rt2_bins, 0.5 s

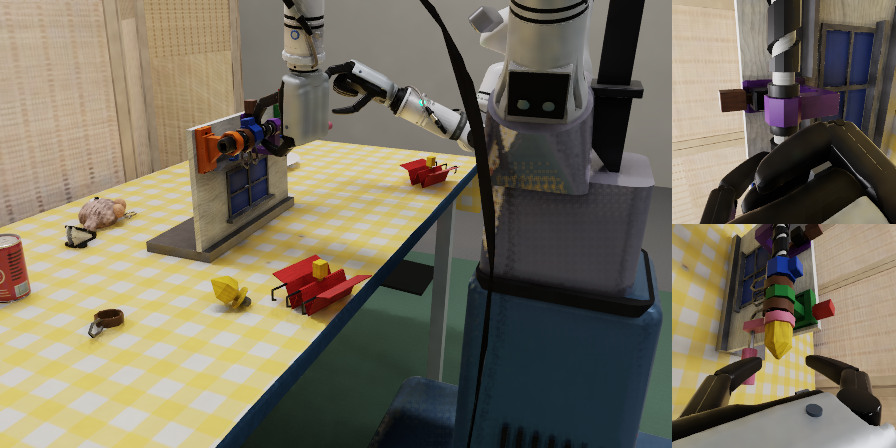R 419 -195 210, 56 71 -43, 60 1 80, 39, tips -7 70 134, -6 130 141, -14 89 85, -32 88 81, -51 93 79. L 431 60 193, 91 1 -40, -40 0 -91, 20, tips 13 74 133, 15 118 139, 20 86 84, 37 87 77, 55 94 72. Camera -49 878 391, 36 -86 -35, -92 -39 0

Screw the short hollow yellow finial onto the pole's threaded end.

0 122 132 128 131 124 129 150 128 128 128 128 128 128 128 128 128 128 128 128 128 128 128 128 128 128 128 128 128 240 128 128 128 128 128 128 128 128 128 128 128 128 128 128 128
